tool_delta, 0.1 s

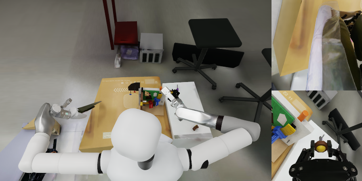R 242 996 663, -9 48 87, 70 -59 40, 27. L -406 1137 527, 47 86 21, 83 -51 23, 70. Camera 1250, -1 83 56, 100 1 0

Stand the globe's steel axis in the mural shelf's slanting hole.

R511500494504504489473 L500500500500500500500
